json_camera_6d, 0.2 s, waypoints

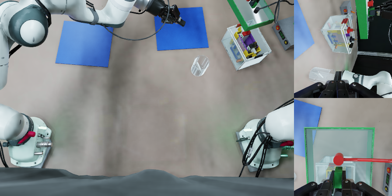R 471 -423 1073, -4 32 95, 94 -32 15, 15. L 157 -337 1091, 87 43 25, 34 -15 -93, 0. Camera 1146, 1 -29 -96
{"right": {"position": [0.471, -0.423, 1.073], "rotation": [-0.346, -0.894, 0.285, 0.937, -0.315, 0.149], "gripper": 0.015}, "left": {"position": [0.157, -0.337, 1.091], "rotation": [0.364, -0.888, 0.281, 0.344, -0.152, -0.927], "gripper": 0.000}}

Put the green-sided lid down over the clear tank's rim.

{"right": {"position": [0.482, -0.387, 1.052], "rotation": [-0.315, -0.908, 0.275, 0.949, -0.298, 0.104], "gripper": 0.000}, "left": {"position": [0.158, -0.338, 1.091], "rotation": [0.370, -0.885, 0.283, 0.349, -0.150, -0.925], "gripper": 0.000}}
